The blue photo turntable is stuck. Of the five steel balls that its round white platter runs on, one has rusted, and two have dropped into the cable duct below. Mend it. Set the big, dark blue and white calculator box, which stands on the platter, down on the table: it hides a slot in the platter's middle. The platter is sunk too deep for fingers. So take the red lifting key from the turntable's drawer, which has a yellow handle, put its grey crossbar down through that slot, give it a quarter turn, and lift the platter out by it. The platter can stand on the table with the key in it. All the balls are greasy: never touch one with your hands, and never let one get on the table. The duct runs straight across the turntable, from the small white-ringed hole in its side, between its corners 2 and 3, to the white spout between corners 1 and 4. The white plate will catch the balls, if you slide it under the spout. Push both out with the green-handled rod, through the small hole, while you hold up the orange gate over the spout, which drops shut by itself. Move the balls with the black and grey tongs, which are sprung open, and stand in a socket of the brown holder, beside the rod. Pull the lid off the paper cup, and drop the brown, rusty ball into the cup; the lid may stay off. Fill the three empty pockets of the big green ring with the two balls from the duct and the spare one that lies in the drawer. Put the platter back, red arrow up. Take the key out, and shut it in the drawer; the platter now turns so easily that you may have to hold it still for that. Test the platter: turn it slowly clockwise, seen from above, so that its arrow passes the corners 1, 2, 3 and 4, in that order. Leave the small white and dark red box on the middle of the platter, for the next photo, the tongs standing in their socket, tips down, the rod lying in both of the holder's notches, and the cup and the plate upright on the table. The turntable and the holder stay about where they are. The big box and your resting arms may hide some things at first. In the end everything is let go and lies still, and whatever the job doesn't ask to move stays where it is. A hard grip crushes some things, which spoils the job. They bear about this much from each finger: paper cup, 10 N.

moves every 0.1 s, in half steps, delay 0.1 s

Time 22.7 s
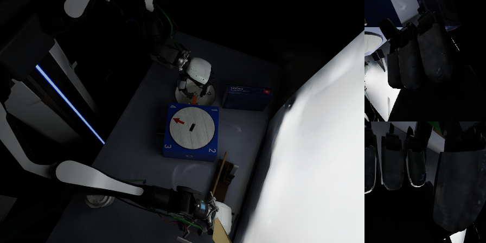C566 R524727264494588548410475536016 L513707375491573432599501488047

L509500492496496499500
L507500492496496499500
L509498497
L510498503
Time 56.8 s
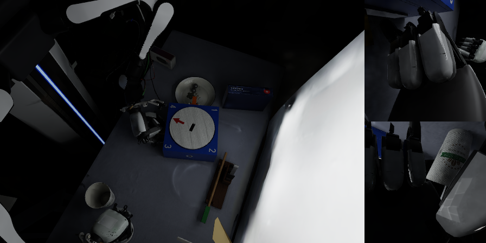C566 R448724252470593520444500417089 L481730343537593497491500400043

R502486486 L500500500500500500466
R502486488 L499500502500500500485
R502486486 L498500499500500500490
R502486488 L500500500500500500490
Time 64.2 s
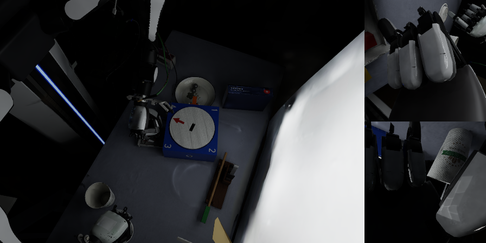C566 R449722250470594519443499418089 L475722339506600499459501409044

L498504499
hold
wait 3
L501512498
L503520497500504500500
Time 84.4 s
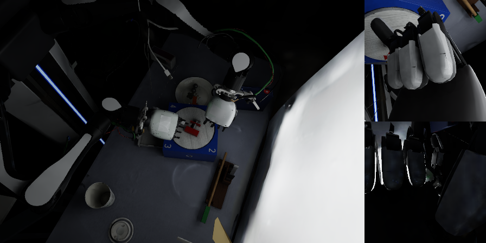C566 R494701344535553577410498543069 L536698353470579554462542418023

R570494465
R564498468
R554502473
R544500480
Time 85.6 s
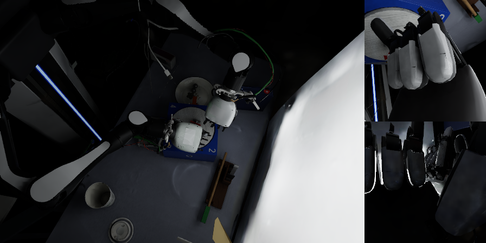C566 R513705335537553576410500543069 L536697353470579554462542418023

R499514502
R499508502499498502460
R501502503500498500460
R502500501500498500460
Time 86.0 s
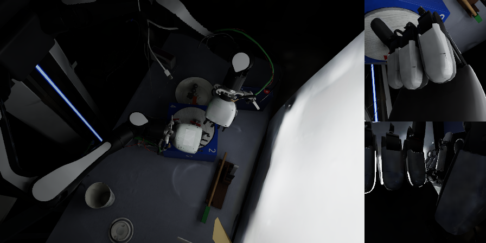C566 R513707335536553576410500543054 L536697353470579554462542418023

R500500500500500500460
R500498500500500500460
R500498500500500500460
hold
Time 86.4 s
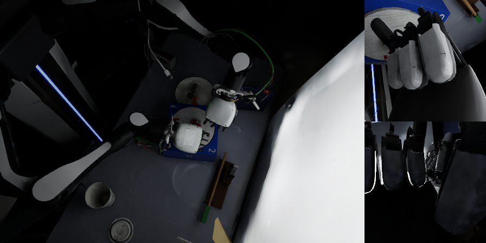C566 R513707335536553577410500543050 L536697353470579554462542418023

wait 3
R496478499494494500490
R492458498489488501490
R485460495482482498490
R483464495476476497490
R478476495473474498490
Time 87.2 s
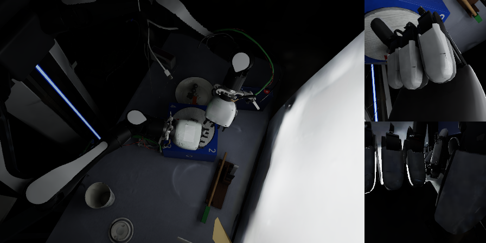C566 R511702333528563573406503534050 L536697353470579554462542418023

R478478497475474499490
R480478498473474498490
R484478499473474498490
R487480502475474499490
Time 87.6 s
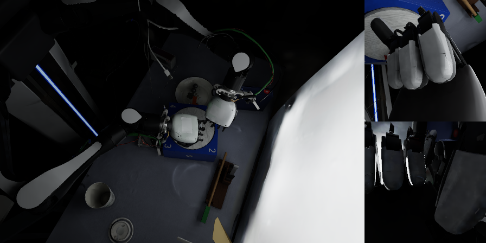C566 R507699332516577562401509514050 L536697353470579554462542418023

R491482503476474497490
R494484505474474496490
R496486505473474498490
R500486508475474499490
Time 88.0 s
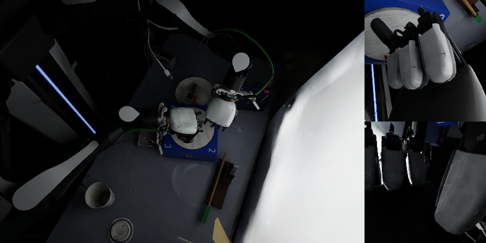C566 R505697331507588547401511494050 L536697353470579554462542418023

R501486509475472499490
R503488511474472496490
R505488512474474496490
R507490513474474496490
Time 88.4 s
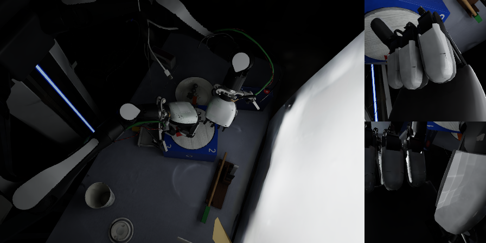C566 R504695332500596529404508473050 L536697353470579554462542418023

R508490513476472495490
R509492511476472495490
R508494509475474494490
R508494509475474494490
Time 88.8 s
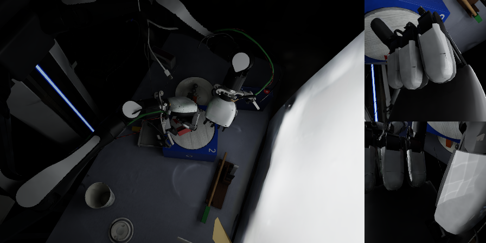C566 R505694333500600509411504454050 L536697353470579554462542418023

R507494511477474493490
R509494511477474493490
R510494509475472492490
R508496509475474492490
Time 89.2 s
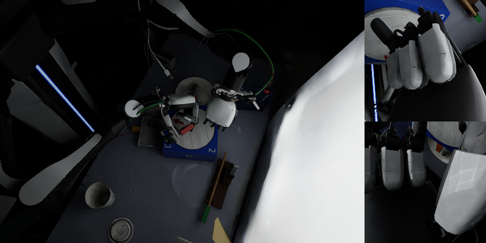C566 R507693334505599490422498438050 L536697353470579554462542418023

R508496509476474490490
R506498508476474490490
R506500508478474491490
R503502509478474491490
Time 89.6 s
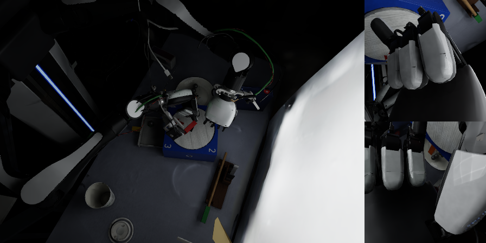C566 R509691335516595474435490425050 L536697353470579554462542418023

R503502509476474490490
R504500508476474490490
R506500508476474490490
R505506512481480492490
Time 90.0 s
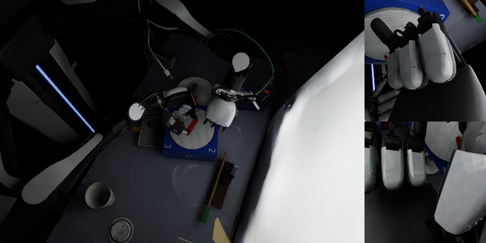C566 R510691336529588461449480417050 L536697353470579554462542418023

R503512511489486495490
R504512514491488495490
R503510511492492498490
R503510511
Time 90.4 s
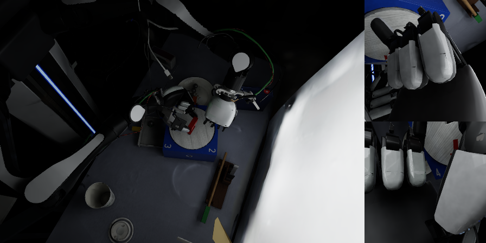C566 R511692338536583457456474414050 L536697353470579554462542418023

R502510513
R503510511
R500508506
R501504503
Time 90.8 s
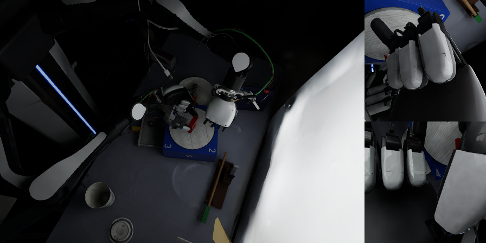C566 R511694340537582457457473413050 L536697353470579554462542418023

hold
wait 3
R500506506
R503510511502498501490
R503514516 L493506475
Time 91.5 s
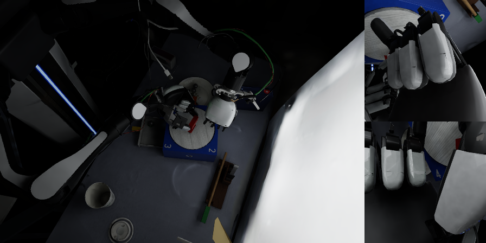C566 R511695340537582457457473414050 L536697353470579554462542418023

R503514516503496499490 L486512450
R503514518 L480516429
R503514518 L476518421
R503512516503498499490 L479518426
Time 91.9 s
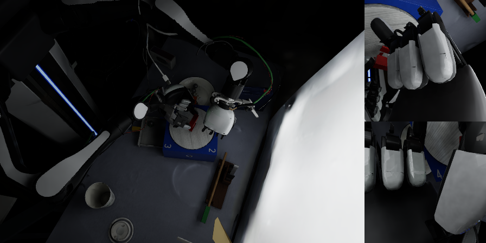C566 R512698343538583458459474413050 L534699345471579555462543418023

R505510512 L482518436
R504508508505498497490 L487514454
R501506498510500495490 L482516471
R497504495514500494490 L476516482
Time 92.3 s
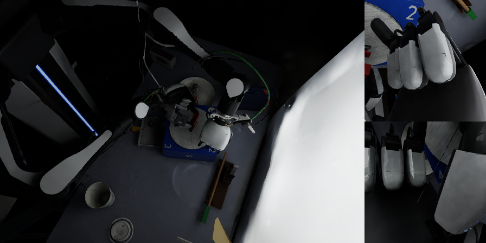C566 R512699345539583461459478412050 L531702334471579554461542418023

R496502492515498492490 L478518491
R496500492510498495490 L483514495
R494502494510498495490 L490508497
R495502490513500493490 L496502501
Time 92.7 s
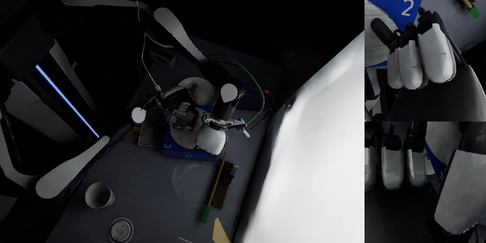C566 R512700344543585468458487410050 L527704332471579555461542418023

R494502492511498491490
R494504492511496493490
R494502492508498494490
R496502492506498495490
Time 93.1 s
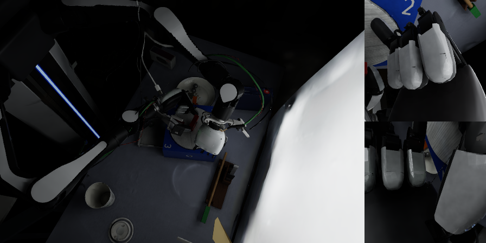C566 R512700342546585476457498410050 L527704332471579555461542418023

R496506492
R498512493
R498512493
R499506496
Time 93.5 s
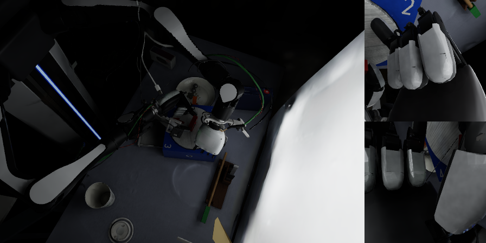C566 R511701342548585479459501409050 L527704332471579554461542418023

R501502496
hold
R501502496
hold
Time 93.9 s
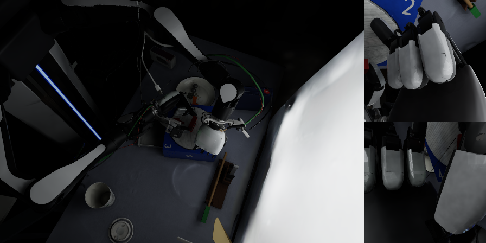C566 R511702342548585479459501409050 L527704332471579555461542418023

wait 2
L502512501
L503520499
L502520501
R500500500500516500490 L501510498
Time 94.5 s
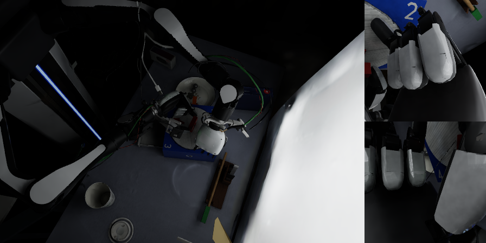C566 R511702342548585479459500409050 L527706332470578555462543418023

R501500503500530500490 L501506498
R500500508502536501490 L499506497
R499500510502538501490 L499506497
R499500510502538501490 L501506498
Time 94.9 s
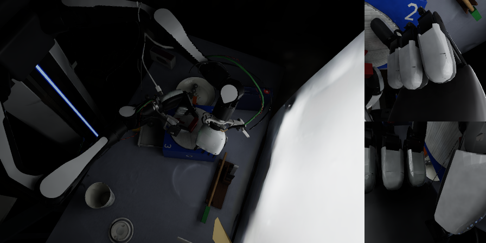C566 R511702342544584469442500418050 L528706332470578554462542418022

R501498511502538501490 L501506498
R503498509502538501490 L501506498
R503498509501538498490 L499504497
R503498509501538498490 L501504498
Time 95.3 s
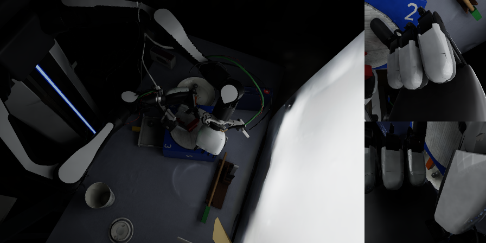C566 R512702342534585459423500436050 L527707332470578554462542418022

R503500509500538500490
R503500509502538501490
R505498510500538500490
R505498510500538500490
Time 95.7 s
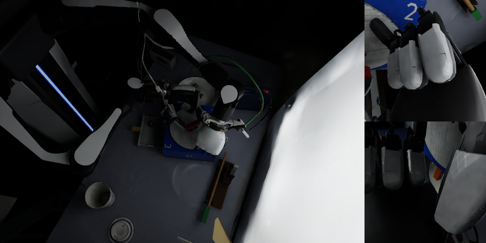C566 R512702342523585452409500458050 L527707332470578554462542418022

R506500508500538500490
R505500510501538498490
R505500510501538498490
R504498508500540500490
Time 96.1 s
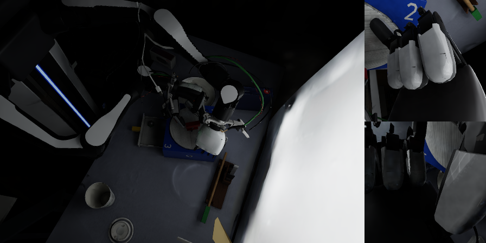C566 R513702342510584447402501483050 L527707332470578554462542418022

R505498506502540501490
R505498506500538500490
R505500506500538500490
R505500506501538498490
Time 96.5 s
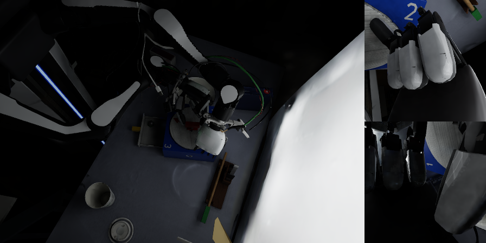C566 R514702342495584446400500509050 L527707332470578554462542418022

R505498506501540498490
R505500506500524500490
R503500505503508499490
R503500505
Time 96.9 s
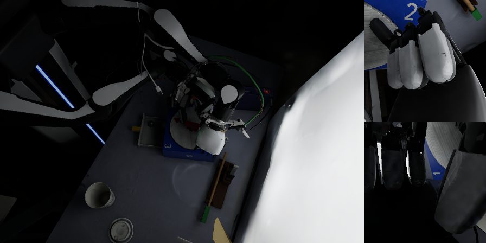C566 R514702342485584448404501529050 L527707332470578554462542418022

R503500505
R503500505
R503500505
R503500503
R503500503
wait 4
R503500505 L507484511500496500500
R504500508 L516466522500494500500
R505500506 L531460543498490499500
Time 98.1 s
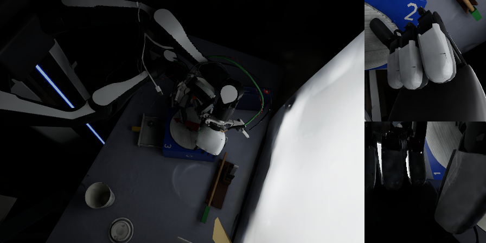C566 R514702342485584449404501529050 L528706332470578554462543418022

R503500505 L542458561497484501500
R503500505 L539466562499484502500
R503500505 L539468562499486502500
R503500505 L539466562499486502500
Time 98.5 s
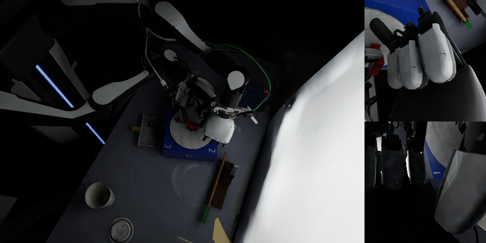C566 R514702342484584449404500530050 L535702342467579552469543415022

R501500504 L533466554497486503500
R501492503 L534468559497484503500
R501484503 L539468564499484502500
R500484500 L535468557499486502500
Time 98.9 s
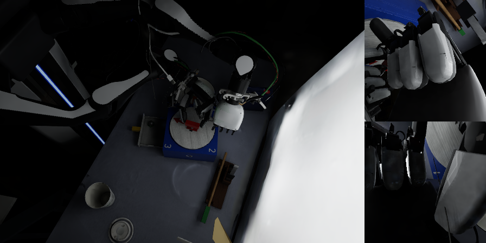C566 R514702343485584449404500529050 L541698351463579549476543413022

R497470497 L518478535497490501500
R495452490496502501490 L504486514
R492444485494488500490 L497488503
R493442483492472498490 L496490501
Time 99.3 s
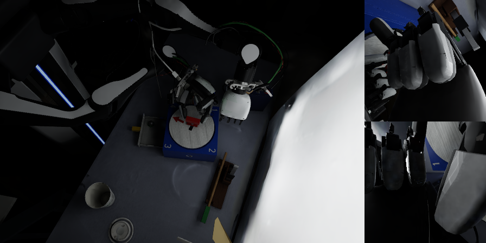C566 R515699346486586451403498524050 L545696358461579547481543412022

R491446481494466498490 L496490501
R488452477494464498490 L497490501
R491454462494464498490 L498492499
R491458449494464498490 L499494502
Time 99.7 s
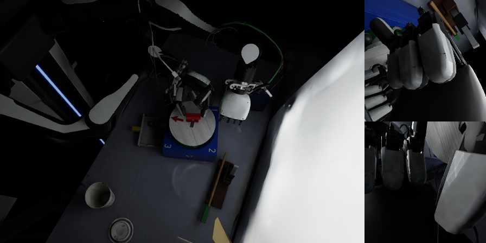C566 R514692347499586449400498498050 L545695357461579547480543412022

R489466427496466499490 L499498502
R487474412498466499490
R486478403499466497490
R485480399499468497490
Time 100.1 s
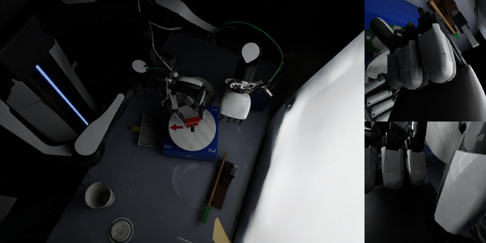C566 R512689339513588453405497469050 L545695357460579547480542412022

R481482398497468497490 L500504479490508493500
R480484397497466497490 L500508460478514485500
R478486395497466497490 L497508449472516481500
R478486390495468496490 L492510451475514480500
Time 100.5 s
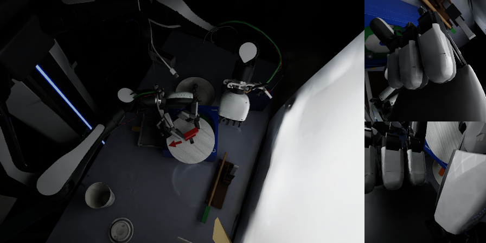C566 R509688327525589462417499444050 L545695352468586540477534409021

R474490387495470496490 L493512456476514478538
R472492389495470494490 L491512455476514478538
R472494389495468494490 L488510457476512478529
R470496388494468494490 L489510455476512478517
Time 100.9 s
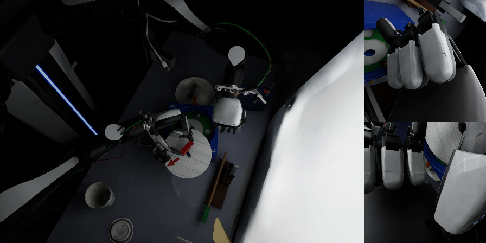C566 R504688313535589472436501423050 L544696342486596526472521406042

R482494415495484496490 L491508474487506488511
R484496409491486495490 L491508476488504486508
R482496411492476493490 L492506464481508480506
R483498428495484496490 L489508474487506488505
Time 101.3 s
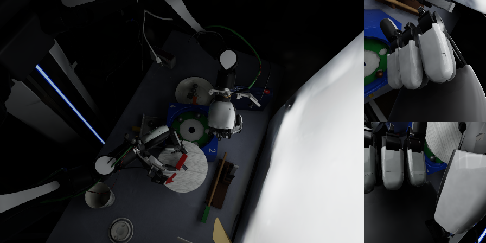C566 R499688302542589480454502411050 L544697335500599513469512406051

R484498416494486494490 L487510473488504486500
R480496410492476491490 L487506460482506478500
R483498428495484496490 L486508471488504486500
R484502417493486496490 L484510472490504486500
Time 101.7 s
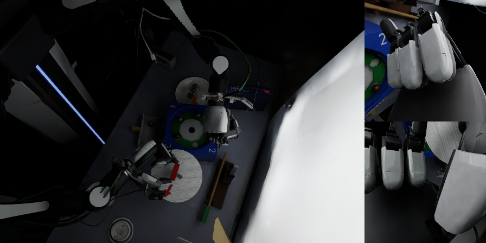C566 R494688292547588489471503404050 L542698328512599501466505406051

R480506416494476492490 L487506462486506477500
R483506432495482494490 L486508471490504484500
R493528435493492496490 L482510471492504487500
R494548444494492494490 L485506462488504479500
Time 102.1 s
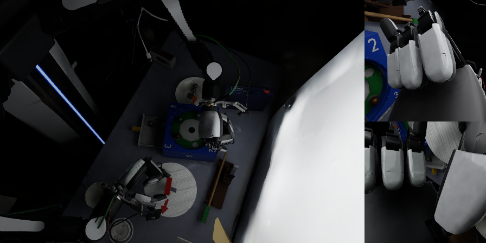C566 R490690282550587495486502401050 L541698323525596492464502407051

R492554458497490497490 L482508465489502482500
R497566468494496500490 L476512463490502484500
R507570479 L478508457489502480500
R510566487497504497490 L480510462493502483500
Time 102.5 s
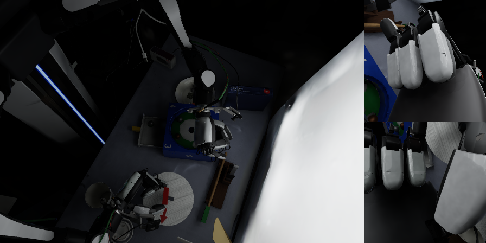C566 R487700276551586498493501400050 L539697316540590483463499407052

R507570492 L475510459493502483500
R507566490 L479508460493502481500
R508562488494504498490 L478510464495502484500
R508542488494504498490 L481510473497502491500
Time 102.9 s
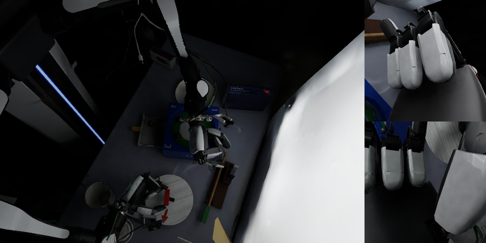C566 R487714277551586498493502400050 L537697308553582478463499407052

R508526488495504496490 L493516477498500493500
R509514486495504494490 L503518476499500491500
R509514484495504496490 L507522477500500494500
R509512484495504496490 L506518481499500496500
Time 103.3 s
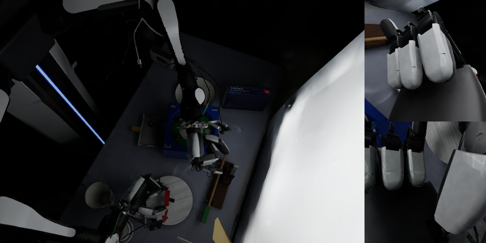C566 R487719277550586498493502400050 L536699304558578476463500407052

R509508486495504496490 L507514485499500496500
R509504486495504496490 L501510490
R509506486495502496490 L499506496
R507510485493504496490 L499502497
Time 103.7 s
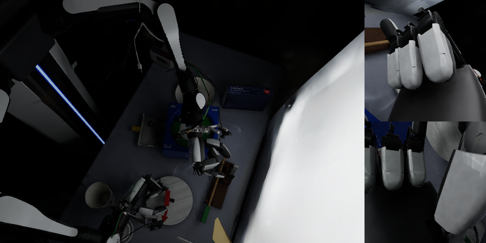C566 R487721277550587499493503400050 L537701302560577476463500407052

R507514483493504496490
R507514485495504496490
R507510483494504498490
R507506485492504498490
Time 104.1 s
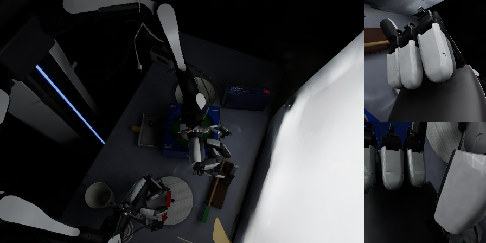C566 R488722277552585499493503400050 L538702302560577476463500407052

R507504485492504498490
R504504487494502498490
R504504487492502498490
R507504485492504498490
R504502489494504498490
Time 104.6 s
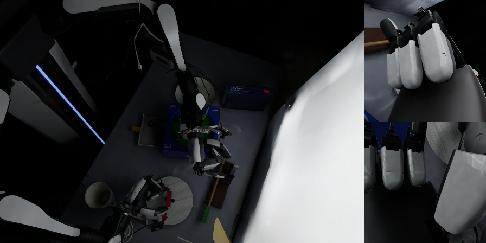C566 R489722277553585499493503400050 L537702301560577476463500407052

R502502492
R500504494
R500502494
R500502494
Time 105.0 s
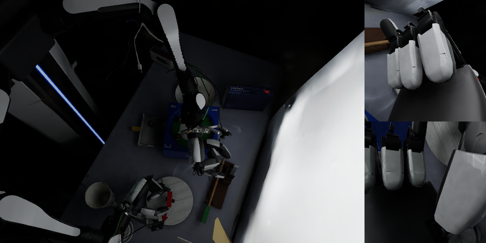C566 R489722276553584497492502400050 L537702301560577476463500407052

R499502496
R499502496
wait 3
L509510497
L517520493501500503500
L523524493
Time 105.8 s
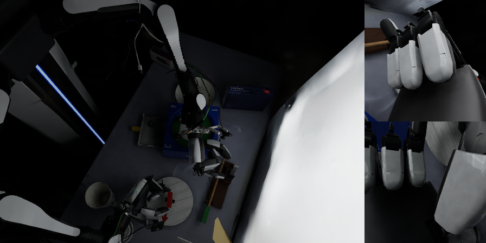C566 R489722276554584497492501400049 L538703301559577476462500407052

L523520493501498503500
L519514493
L514512494
L513512493
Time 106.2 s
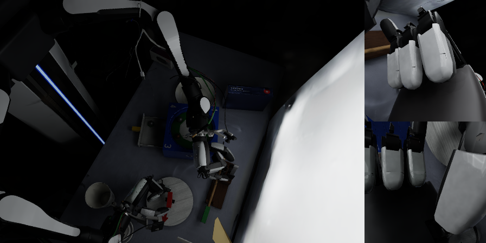C566 R489722276554584497492501400049 L542706300558578477463500407052

L512512495
L509508497
L509506497
L510508495
